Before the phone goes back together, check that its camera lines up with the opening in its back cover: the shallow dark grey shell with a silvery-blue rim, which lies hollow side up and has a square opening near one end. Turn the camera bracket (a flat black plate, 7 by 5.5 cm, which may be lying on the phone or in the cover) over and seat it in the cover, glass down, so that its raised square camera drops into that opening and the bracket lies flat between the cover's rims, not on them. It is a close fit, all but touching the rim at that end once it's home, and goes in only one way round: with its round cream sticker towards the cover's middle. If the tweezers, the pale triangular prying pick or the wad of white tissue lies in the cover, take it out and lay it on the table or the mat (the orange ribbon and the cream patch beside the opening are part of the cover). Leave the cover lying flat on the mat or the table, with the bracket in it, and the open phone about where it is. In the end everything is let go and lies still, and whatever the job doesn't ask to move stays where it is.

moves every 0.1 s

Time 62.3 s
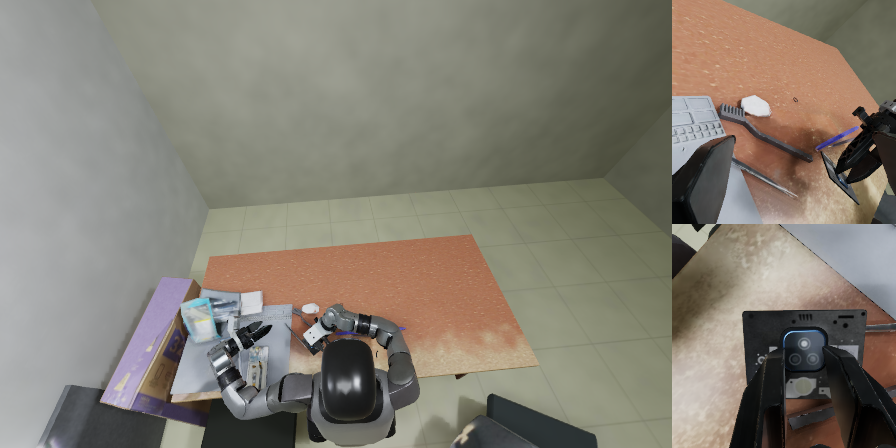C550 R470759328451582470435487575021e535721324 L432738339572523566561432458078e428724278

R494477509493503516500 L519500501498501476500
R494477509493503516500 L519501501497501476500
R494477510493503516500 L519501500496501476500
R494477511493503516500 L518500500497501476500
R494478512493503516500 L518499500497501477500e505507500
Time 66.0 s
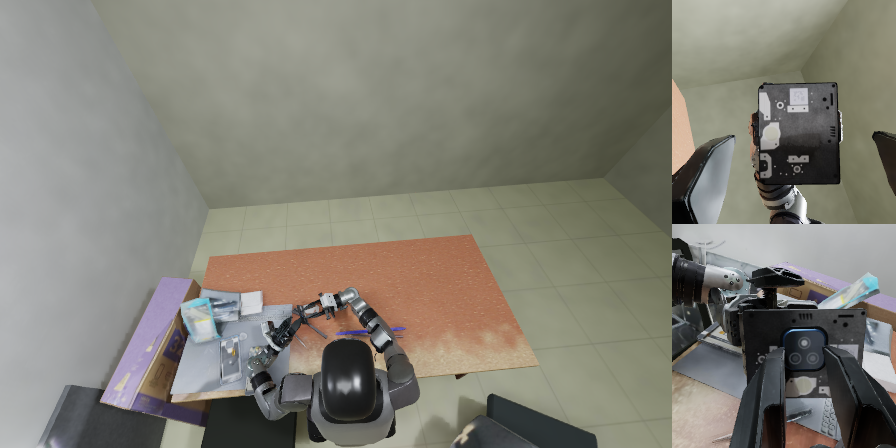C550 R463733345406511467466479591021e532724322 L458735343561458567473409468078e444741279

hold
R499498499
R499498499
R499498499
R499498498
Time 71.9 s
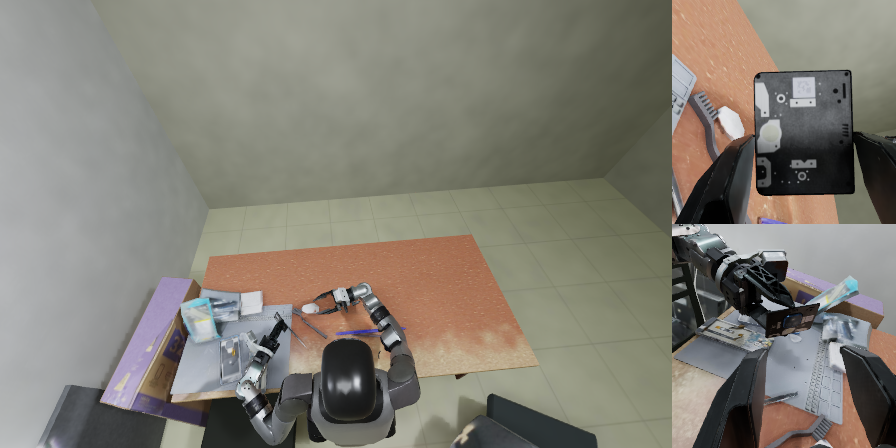C550 R474729349405510471470475592042e541724322 L442743341531516594539408503054e448740263

Re503496503 L472508496491481510500
L471508496490480510500
L471509495489480509500
L471509494489480508500
L470510493489480507500
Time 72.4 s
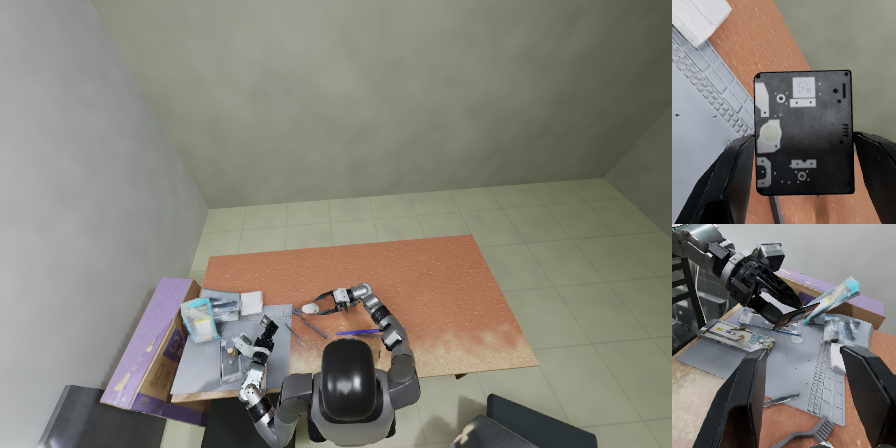C550 R474729349405510471470476592042e541723323 L431746340502533594547416528054e450740262

L469511493488479506500
L468512492487479506500
L468512492487479505500
L469513492486479504500e503507514
L469514492486479503500e503507517
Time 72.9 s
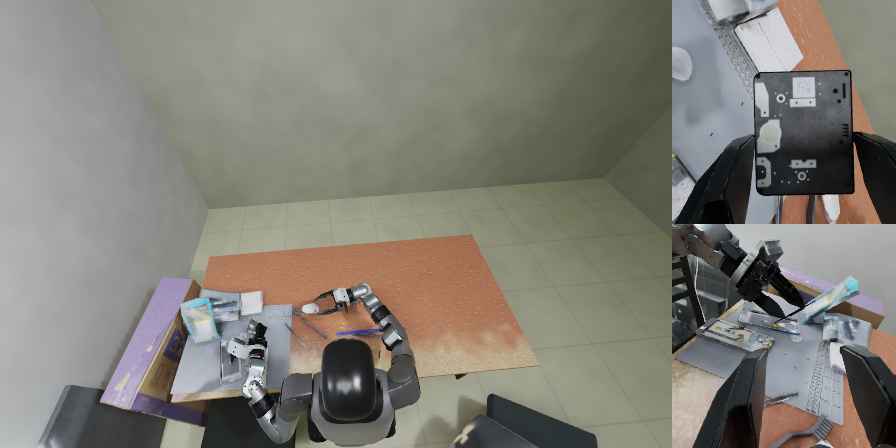C550 R474729349405510471470475592042e541723323 L419750338474548583539426555054e451742265

L469515491485479502500
L468516488484478501500
L469516489484479500500
L471516490484480499500
L472516490483480498500
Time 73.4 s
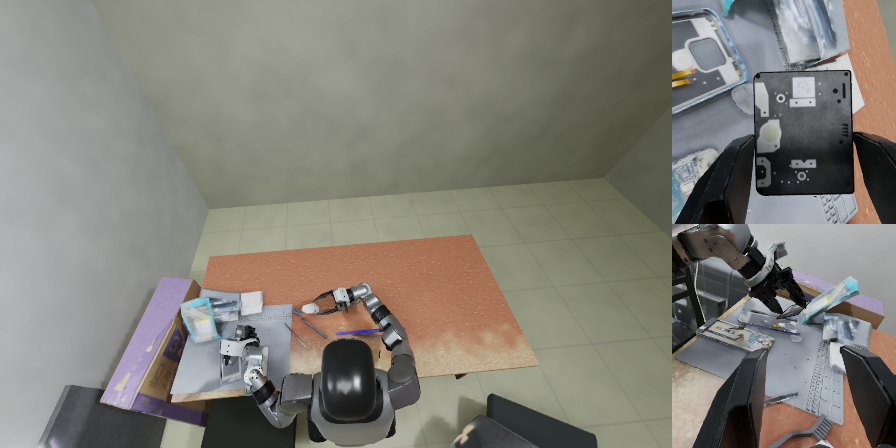C550 R474729349405510471470475592042e541723323 L407755335453563561519440577054e449743274

L473517490483480497500
L474517490482481496500
L475517489482482496500
L477517489481482495500
L479517490481483494500
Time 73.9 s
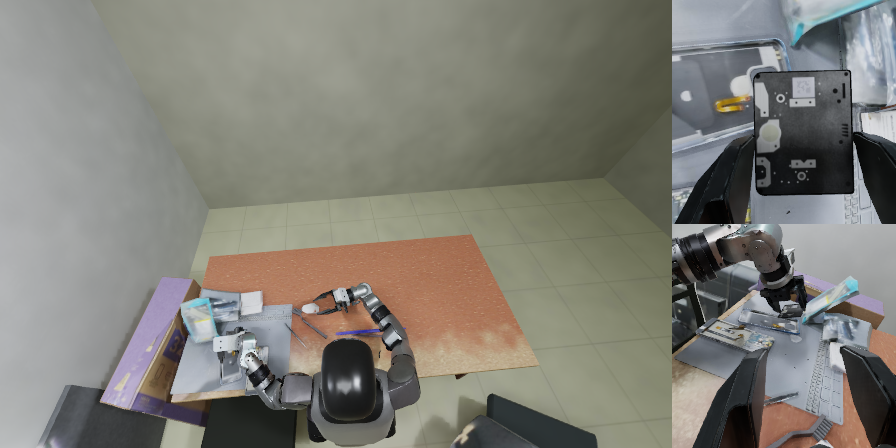C550 R474729349405510471470475592042e541723323 L396760333447578532493459591054e444741285

L481516490481483494500
L483516490480484493500
L486517490483487494500
Re502496502 L488516491486491496500
Re502496503 L491515492489494498500
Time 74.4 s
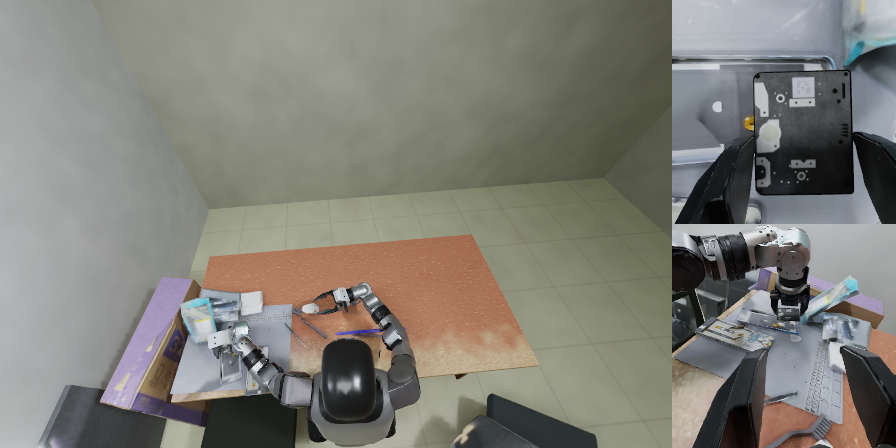C550 R474729349405510471470475592042e542723323 L391767331453588504473481594054e440736295

L492510496492496499500
L493506497494497501500
L495505498496499502500
L496505498497500503500
L497504499498500503500e504501505
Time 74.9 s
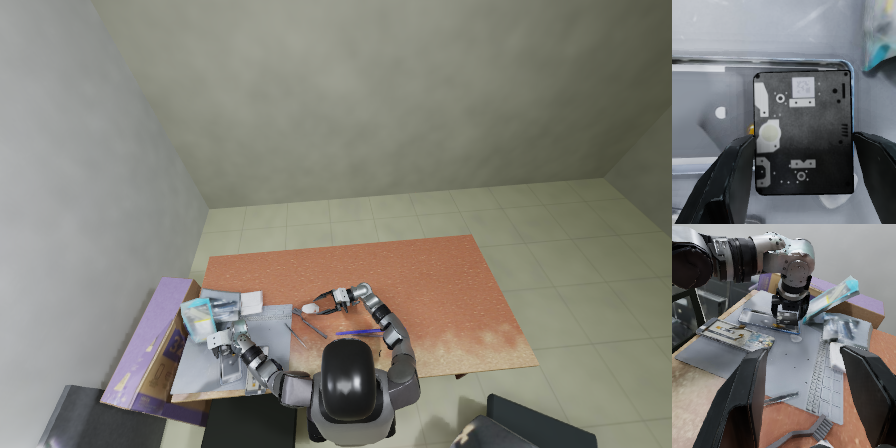C550 R474729349405510471470475592042e542722323 L390770330455589499469486594054e439734297

L497504499498500502500e504501505
L498504499
L496501498498501502500
L497499499498501503500
L498499500498501503500
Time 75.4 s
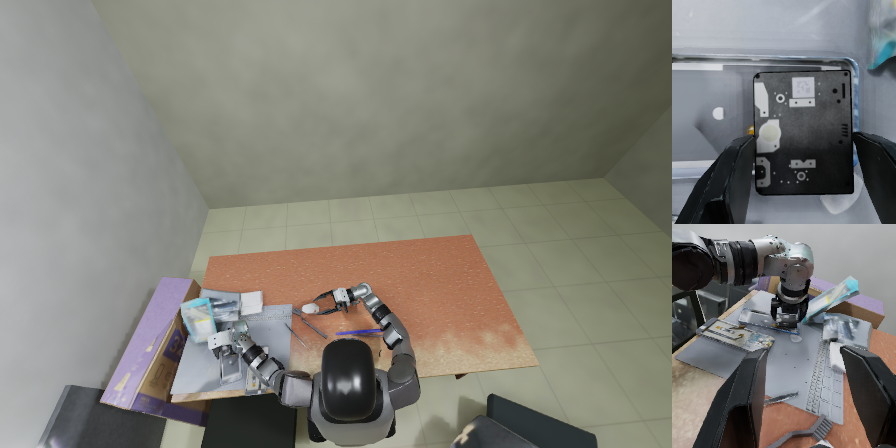C550 R474729349405510471470475592042e542722323 L390772330455589498469486594054e440735298

L498499499498500503500
L498499500498500502500
L498498500
L498498500498501502500
L497497500498501503500
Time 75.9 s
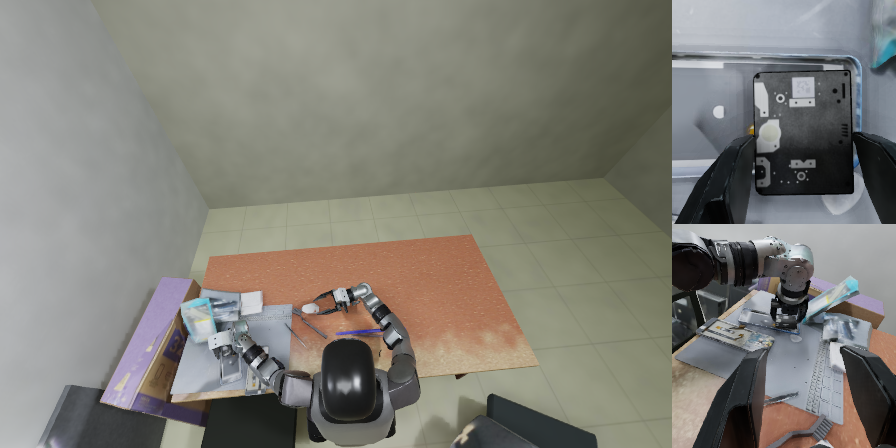C550 R474729349405510471470475592042e542722323 L390772330455589498469487594054e440735298

L497497500498501503500
L497497500498501503500
L497497500498501503500
L497497500499501503500
L497498500
L498498500
hold
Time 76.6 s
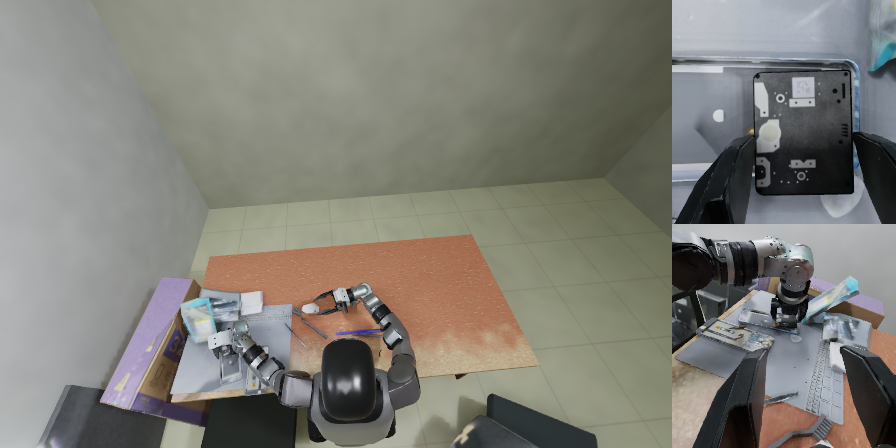C550 R474729349405510471470475592042e542722323 L389772330454589498469486594054e440734298

L499498500
L496499502
L493501504
L494501503
L495504502
L495505502
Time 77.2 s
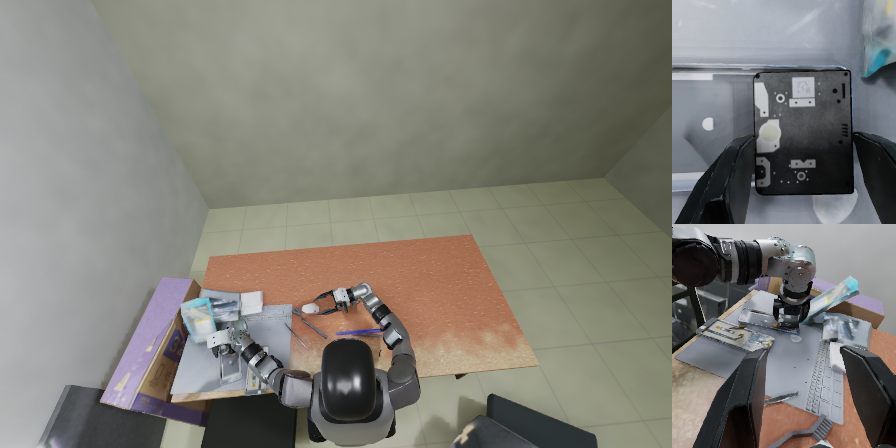C550 R474729349405510471470475592042e542722323 L387773331454589498470486594054e439733299

L495504502
L497504501
L498505500
L498504500
L499504500
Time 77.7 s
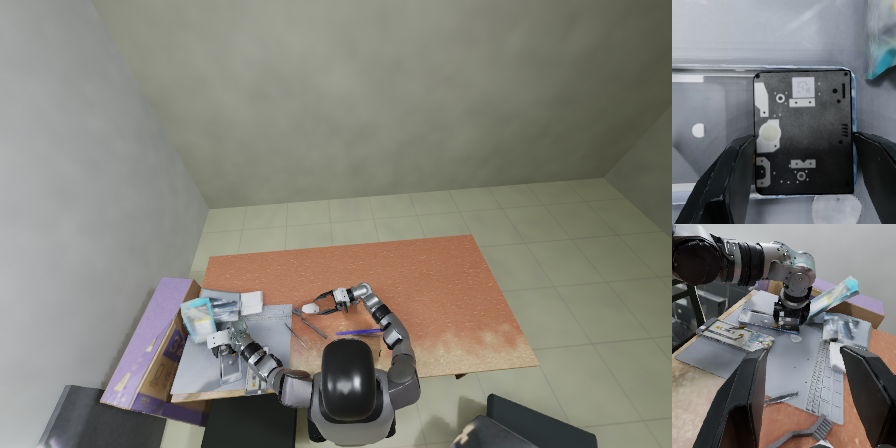C550 R474729349405510471470475592042e542722323 L387775331454589498470487594054e438732300

L499502500
hold
hold
hold
hold
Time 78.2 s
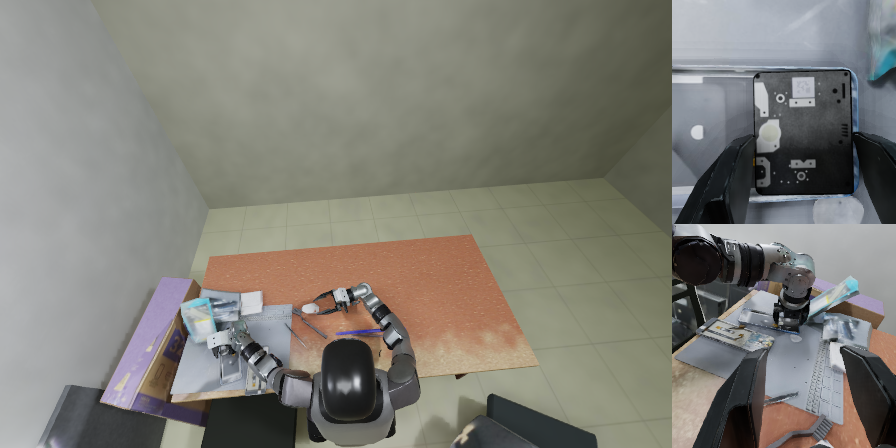C550 R474729349405510471470475592042e542722323 L386776331453588498470487594054e439732300

L500499501500501501514
L500500501500501500511
L500500501500501500507
hold
hold
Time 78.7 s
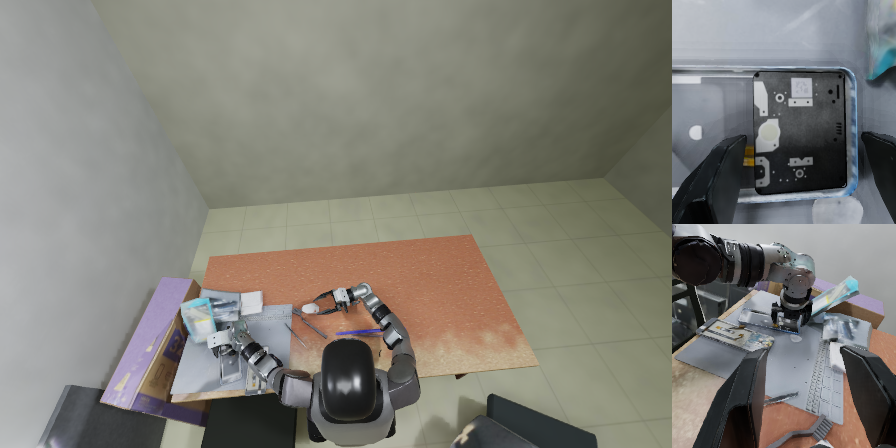C550 R474729349405510471470475592042e542722323 L386776331453588498470486595065e438732300

hold
L499499502
L499499504
L499499504
L498500503
L498499502
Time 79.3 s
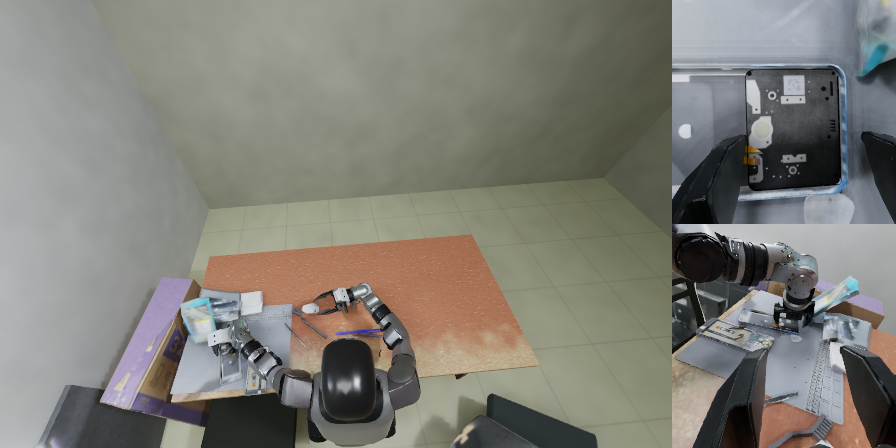C550 R474729349405510471470475592042e542722323 L386776333453588498471487595065e438731302

L498499502
hold
hold
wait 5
L500499499
L501497498
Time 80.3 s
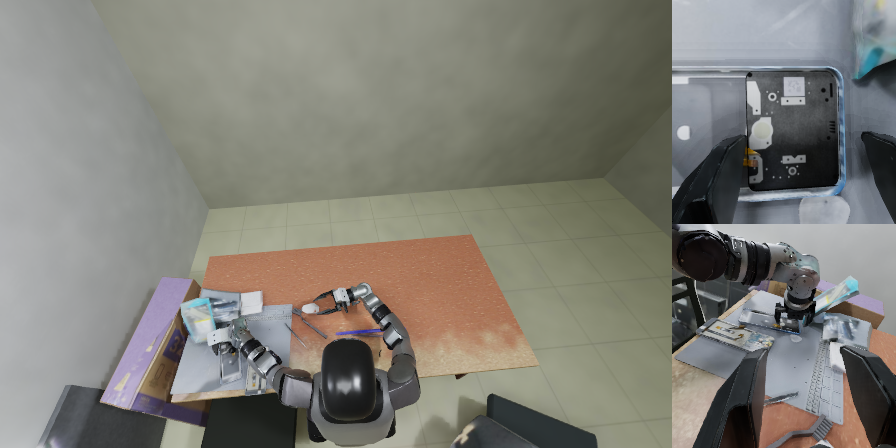C550 R474729349405510471470475592042e542722323 L386775333453588498471487595065e438730302

L501488497
L502480497
L510468502
L516459504
L514470504
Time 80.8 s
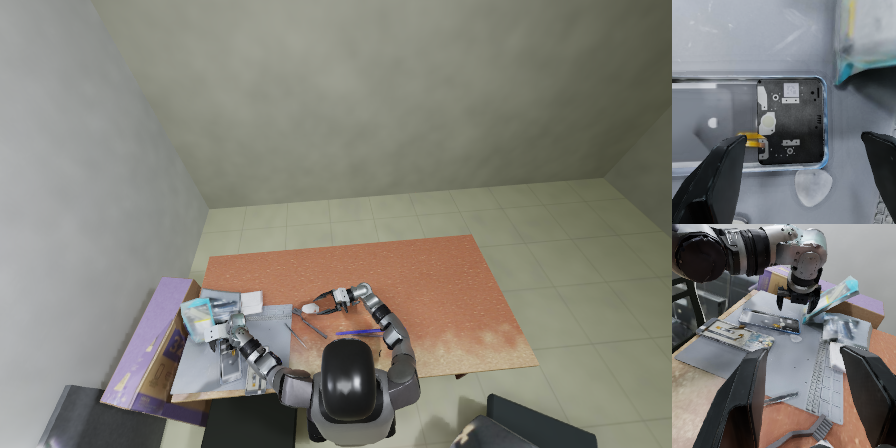C550 R474729349405510471470475592042e542722323 L388763333451587497471487595065e438731302

L508486503
L504499501
L503501501
L503501501
L503501501
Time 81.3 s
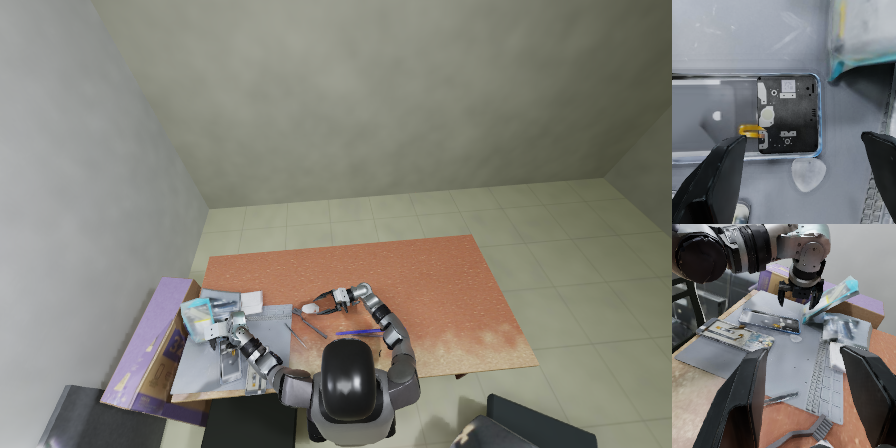C550 R474729349405510471470475592042e542722323 L389761333451587497471487595065e438731302

L503501501
L503501502
L503502501
L503502501
L503502501
L503502501
L503502501
L503502501
L502501501
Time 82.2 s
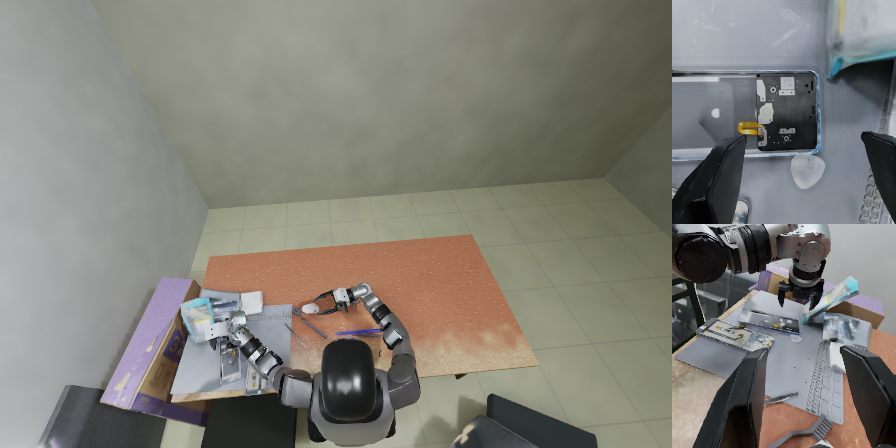C550 R474729349405510471470475592042e542722323 L389761334452588498471487595065e439731302

hold
hold
hold
hold
hold
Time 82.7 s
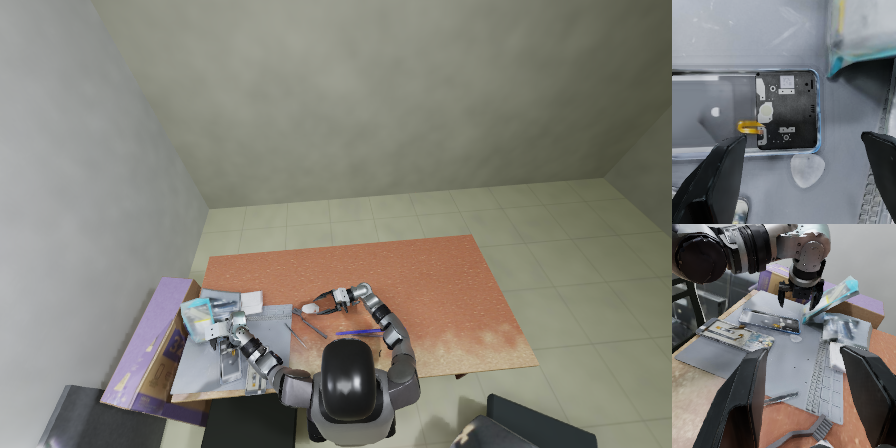C550 R474729349405510471470475592042e542722323 L389761334452588498471487595065e439731302

hold
hold
hold
hold
hold
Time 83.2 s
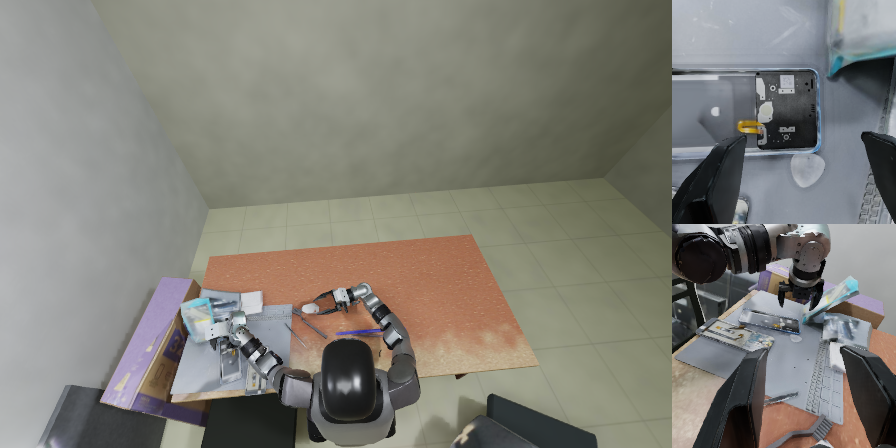C550 R474729349405510471470475592042e542722323 L389761334452588498471487595065e439731302

done
